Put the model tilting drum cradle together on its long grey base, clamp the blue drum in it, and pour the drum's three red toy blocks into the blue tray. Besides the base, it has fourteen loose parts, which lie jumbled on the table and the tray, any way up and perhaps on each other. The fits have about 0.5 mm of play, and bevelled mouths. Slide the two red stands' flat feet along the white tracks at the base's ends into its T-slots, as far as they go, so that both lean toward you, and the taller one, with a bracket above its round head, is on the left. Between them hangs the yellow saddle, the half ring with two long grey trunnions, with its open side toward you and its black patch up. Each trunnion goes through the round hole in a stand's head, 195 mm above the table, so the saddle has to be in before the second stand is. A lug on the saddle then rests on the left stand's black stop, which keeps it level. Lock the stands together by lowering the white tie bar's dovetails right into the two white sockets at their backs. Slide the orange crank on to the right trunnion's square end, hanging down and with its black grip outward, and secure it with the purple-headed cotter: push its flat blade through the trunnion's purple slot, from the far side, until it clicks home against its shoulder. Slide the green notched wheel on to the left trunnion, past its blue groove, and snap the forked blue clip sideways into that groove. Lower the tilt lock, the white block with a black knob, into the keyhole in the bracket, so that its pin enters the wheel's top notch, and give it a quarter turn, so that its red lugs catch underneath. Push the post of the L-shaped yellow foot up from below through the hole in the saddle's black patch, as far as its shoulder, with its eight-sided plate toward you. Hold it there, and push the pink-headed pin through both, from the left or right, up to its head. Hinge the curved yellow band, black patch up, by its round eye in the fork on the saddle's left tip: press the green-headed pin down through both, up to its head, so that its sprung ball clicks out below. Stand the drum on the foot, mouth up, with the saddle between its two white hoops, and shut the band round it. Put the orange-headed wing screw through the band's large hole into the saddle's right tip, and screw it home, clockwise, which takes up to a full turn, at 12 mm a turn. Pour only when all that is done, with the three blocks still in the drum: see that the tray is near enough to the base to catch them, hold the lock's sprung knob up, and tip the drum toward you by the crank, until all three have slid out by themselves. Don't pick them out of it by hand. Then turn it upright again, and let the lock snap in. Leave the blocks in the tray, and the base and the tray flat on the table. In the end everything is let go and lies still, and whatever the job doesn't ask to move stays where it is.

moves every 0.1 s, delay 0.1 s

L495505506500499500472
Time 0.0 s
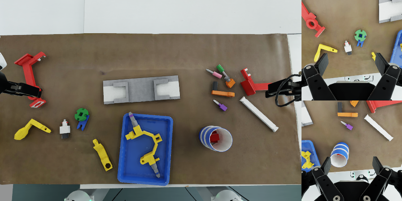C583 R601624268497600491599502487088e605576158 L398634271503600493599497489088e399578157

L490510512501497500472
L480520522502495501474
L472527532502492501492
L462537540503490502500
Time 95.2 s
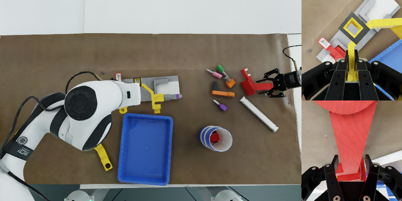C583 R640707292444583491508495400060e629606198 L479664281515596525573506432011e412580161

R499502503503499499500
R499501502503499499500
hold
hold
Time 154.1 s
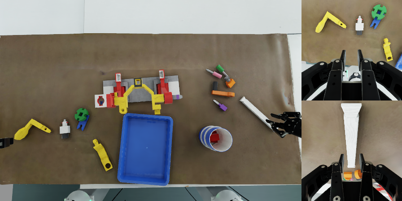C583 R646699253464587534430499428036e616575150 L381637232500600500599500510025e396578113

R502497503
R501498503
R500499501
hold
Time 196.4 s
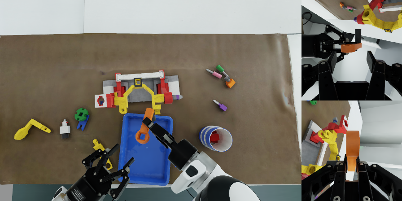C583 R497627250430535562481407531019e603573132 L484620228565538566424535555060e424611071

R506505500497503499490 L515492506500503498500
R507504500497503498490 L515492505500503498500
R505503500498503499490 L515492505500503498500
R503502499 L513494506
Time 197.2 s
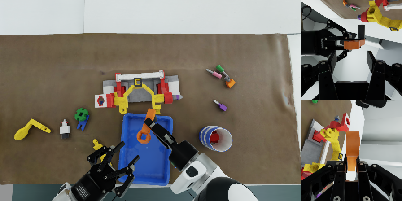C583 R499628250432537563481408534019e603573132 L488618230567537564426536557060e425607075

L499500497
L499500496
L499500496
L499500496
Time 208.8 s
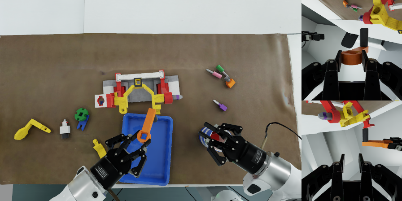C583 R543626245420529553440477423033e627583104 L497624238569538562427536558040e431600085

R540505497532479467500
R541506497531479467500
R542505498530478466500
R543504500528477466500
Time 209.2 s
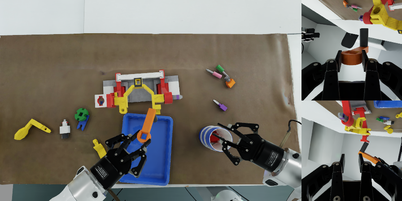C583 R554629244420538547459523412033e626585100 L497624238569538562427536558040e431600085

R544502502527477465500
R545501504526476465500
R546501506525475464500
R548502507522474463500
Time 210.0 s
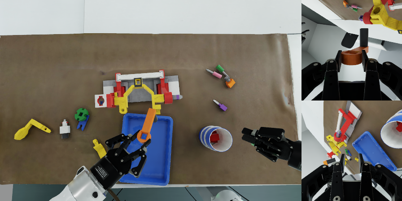C583 R577631240435569534540568438033e625585098 L497624238569538562427536558040e431600085

R557509519509470459500e486479538
R558509521505470460500
R558509521502470460500
R555507521498472463500
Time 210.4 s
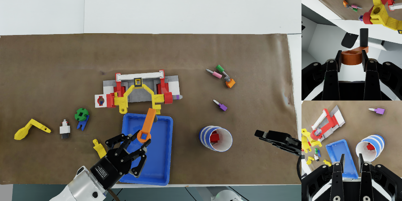C583 R591634239455586524578551465033e623582103 L497624238569538562427536558040e431600085

R552505522496474466500
R546503522495477471500
R541502522494480474500
R535501521494484478500
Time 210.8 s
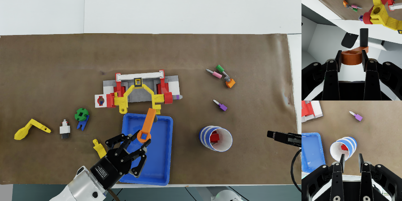C583 R604637239476596512596526489033e620579111 L497624238569538562427536558040e431600085

R530500521495487480500
R525498521496489483500
R522498520496491485500
R518497520497494487500
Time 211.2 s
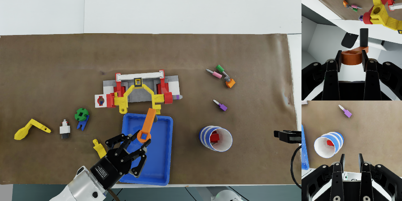C583 R610638239488599504599512502033e619577117 L497624238569538562427536558040e431600085

R516497520498495488500
R515496520499496489500
R515496519499496489500
R513496519500498490500
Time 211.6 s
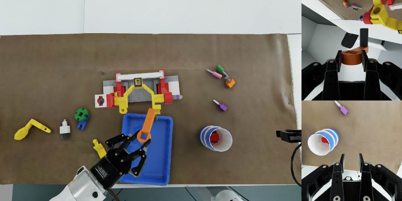C583 R613638239492600500599508508033e618576120 L497624238569538562427536558040e431600085

R511496519500499491500
R510496519501499492500
R510496519501499493500
R510496519501499493500
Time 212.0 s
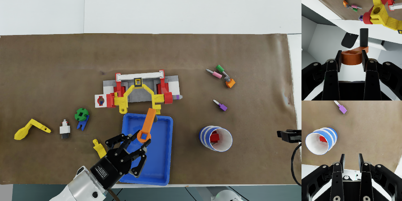C583 R614638239494600499599506509033e618576121 L497624238569538562427536558040e431600085

R508497518501500494500
R505499514500500496500
R503500509
R502500504
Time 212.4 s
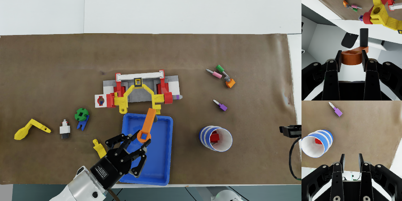C583 R615637243500600499599500511033e617575124 L497624238569538562427536558040e431600085

hold
R501499497
R500499497
R499499496
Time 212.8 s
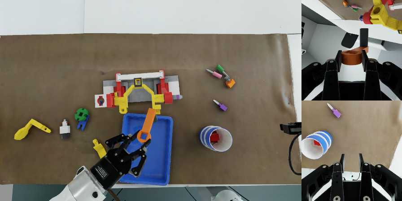C583 R616637245501600499600499510033e617575126 L497624238569538562427536558040e431600085

R498499496
R498499496
R498499496
R498499496
R499500496
R499501496
R499502497
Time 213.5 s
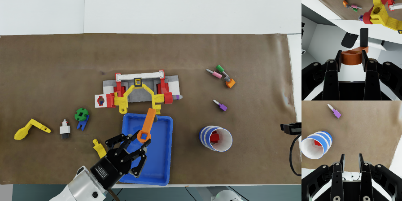C583 R616637245500600500600500510033e617575126 L497624238569538562427536558040e431600085

R499503497
R499503498
R499502499
hold
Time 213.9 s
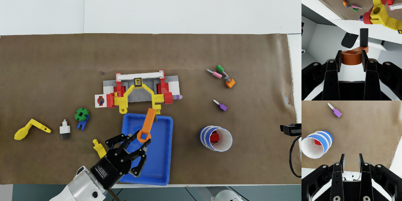C583 R616637244500600499600500510033e617575125 L497624238569538562427536558040e431600085

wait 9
L501500500e499499501
L503498499501502501490e497497502
L507496497503505504490e495494503
L512493495505508506490e491491506
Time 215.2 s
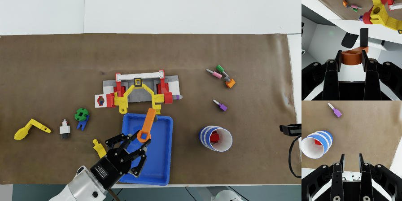C583 R616637244500600500600500510033e617575125 L497624238569538562427535559040e431600085

L516491492507511509490e487486508
L520488490509514511490e482482511
L524487488511516513490e477478515
L526485488513519515490e474475519
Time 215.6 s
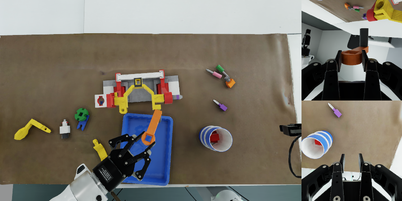C583 R616637244500600500600500510033e617575125 L501621237571539558431522569040e429597087

L528484488515522516490e473473523
L528483489517524517490e472472527
L528482491519526518490e471471531
L528482492522527519490e471471536
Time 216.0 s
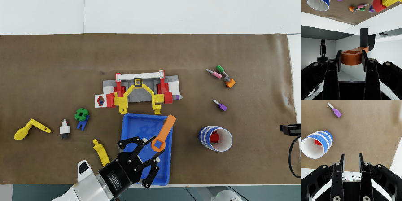C583 R616637244500600500600500510033e617575125 L508616233575544549446498584040e422591092

L529483494524529520490e472472540
L529484497526531520490e474473544
L528486500527532520490e476475547
L527489504529533520490e479477551
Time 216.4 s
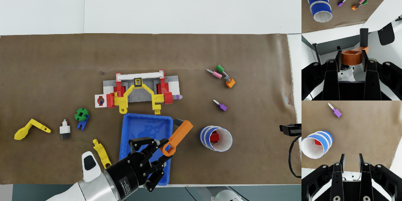C583 R616637244500600500600500510033e617575125 L514611232578550539477466591040e415584101

L527492507530534521490e482479554
L527496511532535521490e486482556
L527500514533536521490e490485558
L527505518533536521490e494489559
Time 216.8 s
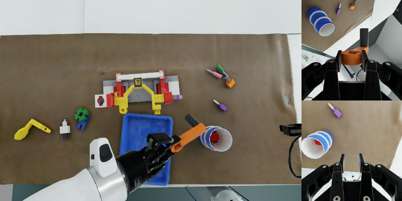C583 R616637244500600500600500510033e617575125 L519609236576557530518437575040e410578115

L527510521534537522490e499492560
L528514524534537522490e504496560
L529519526534538522490e509500559
L529523527533539523490e513503557
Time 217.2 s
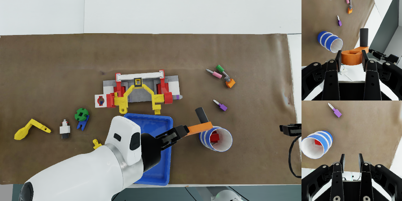C583 R616637244500600500600500510033e617575125 L524614243571567524557426536040e409576132

L529528528533539523490e517506555
L529531529533539524490e521510552
L529534529532539524490e524512548
L530536527531538524490e527515544
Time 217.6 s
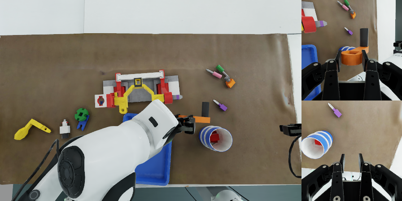C583 R616637244500600500600500510033e617575125 L529625253560576523580442484040e413577147

L529536526530538524490e529517540
L529536525529538524490e531519536
L528536524527537525490e532520532
L528535522526536525490e533521528
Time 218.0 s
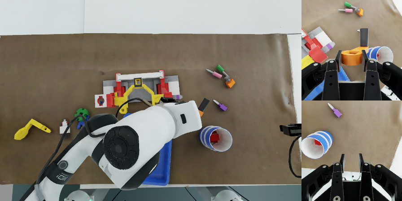C583 R616637244500600500600500510033e617575125 L534639263548584526576476439040e420582160

L528533520524534524490e532522525
L527530518522533523490e531522521
L526527516521531522490e530521517
L524523514519528520490e528520514
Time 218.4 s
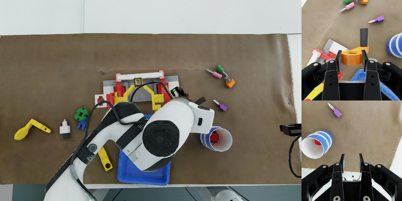C583 R616637244500600500600500509033e617575125 L538653270535588531551510415040e429588167

L523520511517525519490e525518510
L522516508515523517490e523517508
L520511506513520514490e520515505
L519507504511516512490e517512503
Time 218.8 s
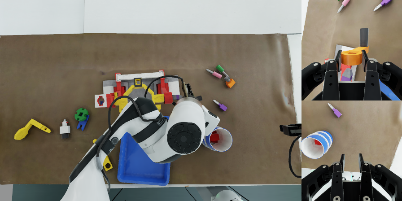C583 R616637244500600500600500510033e617575125 L542662274525589537523532408040e436593171

L516502503509513509490e513509502
L515498500507509506490e509506500
L513494498505505503490e506503499
L511492497504503501490
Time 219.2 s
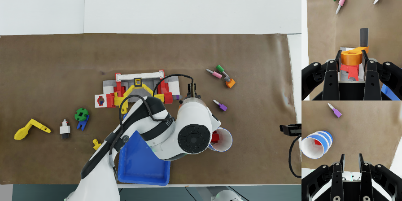C583 R616637244500600500600500510033e617575125 L544666276521589541509540409040e439596173

L510490496503502500490
L510490495502502499490
L510491495
L510491495
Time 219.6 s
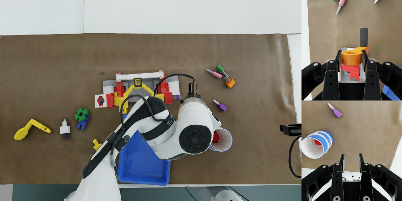C583 R616637244500600500600500510033e617575125 L544666276521589541507541409040e439596173

L509493495
L507495496
L503497498
hold
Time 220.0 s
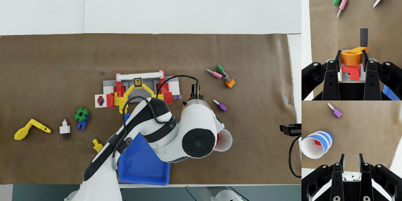C583 R616637244500600500600500510033e617575125 L546664275522588542506542409040e440596173

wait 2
L492500500
L486500499
L481500499
L478500497
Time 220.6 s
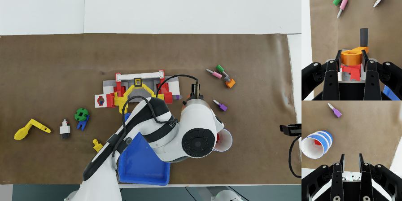C583 R616637244500600500600500510033e617575125 L546664276522588543506542410040e440596172

L479499494
L481499492
L484499492
L487500492
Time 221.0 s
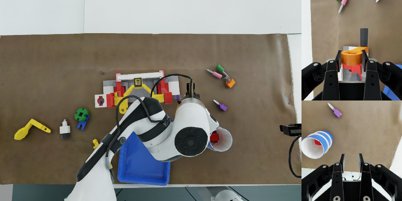C583 R616637244500600500600500510033e617575125 L542664277522588543508542410040e437594172

L489500493
L492500494
L493500494
L494500495
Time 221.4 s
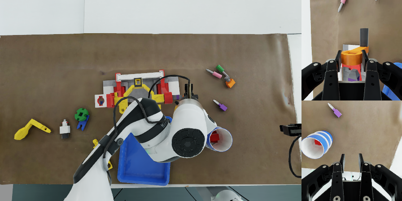C583 R616637244500600500600500510033e617575125 L540664276521588543508542410040e436593171

L494500495
L494499495
L495499496
L497499497
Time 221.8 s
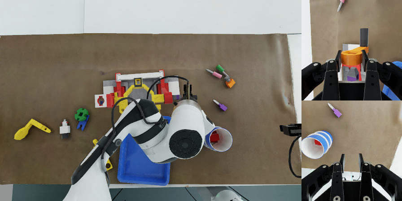C583 R616637244500600500600500510033e617575125 L539664275522588543507543410040e435592170

hold
L502501499
L503501500
L503501500
